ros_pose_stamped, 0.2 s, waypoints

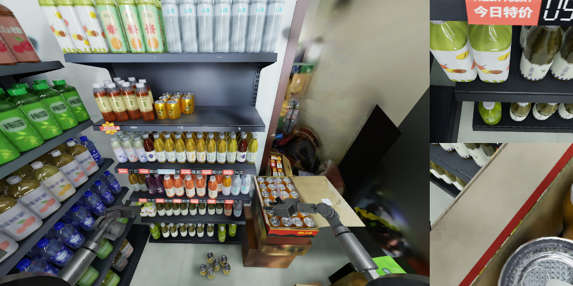R 596 -326 -493, 47 61 -63, 59 -75 -29, 63. L 628 541 -545, 73 1 -68, 1 -100 0, 96. Base. Camera 55 0 344, 83 1 -56, 0 -100 -1
right_pose: {position: {x: 0.5956, y: -0.3259, z: -0.4930}, orientation: {x: -0.872, y: -0.238, z: -0.341, w: 0.258}}
right_gripper: {position: 0.0632}
left_pose: {position: {x: 0.6279, y: 0.5411, z: -0.5454}, orientation: {x: -0.917, y: -0.006, z: -0.399, w: 0.001}}
left_gripper: {position: 0.0959}
base: {forward: 0.0000, left: 0.0000, turn_left: 0.000}

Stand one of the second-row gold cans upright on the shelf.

right_pose: {position: {x: 0.5908, y: -0.3353, z: -0.4990}, orientation: {x: -0.850, y: -0.295, z: -0.363, w: 0.242}}
right_gripper: {position: 0.0621}
